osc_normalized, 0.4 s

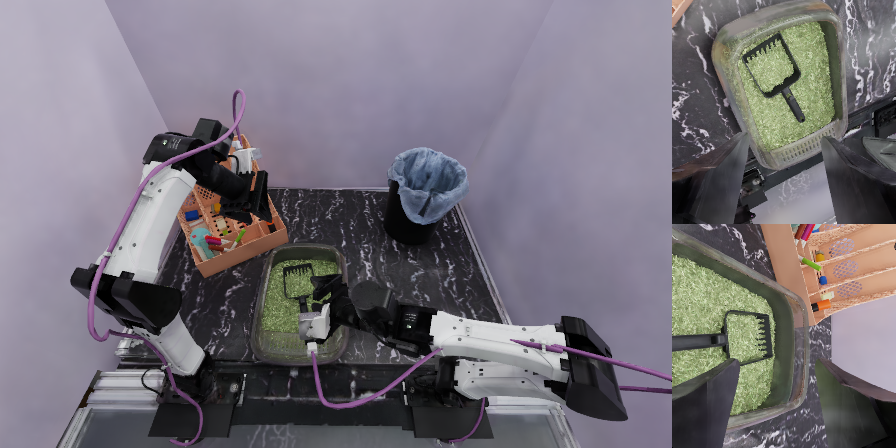R 163 28 214, 37 87 -33, 61 3 79, 66. L 318 171 312, 34 -43 -84, -24 -90 36, 59. Camera -129 -14 809, 65 -1 -76, 1 -100 2

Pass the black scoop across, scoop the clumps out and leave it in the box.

done
